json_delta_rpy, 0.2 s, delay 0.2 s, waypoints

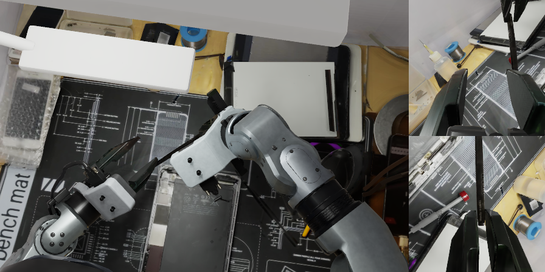R 328 -38 100, 19 41 -89, 61 66 43, 6. L 281 50 90, 83 -52 -19, -54 -70 -46, 36. Camera 121 -73 819, 27 5 -96, 19 -98 0

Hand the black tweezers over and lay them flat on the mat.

{"right": {"position": {"x": 7.0, "y": 7.6, "z": 12.2}, "rotation": {"roll": 0.7, "pitch": -3.1, "yaw": 1.9}, "grip": 0.00}, "left": {"position": {"x": -8.9, "y": -2.9, "z": -0.3}, "rotation": {"roll": 0.4, "pitch": 0.1, "yaw": -0.4}, "grip": 0.43}}
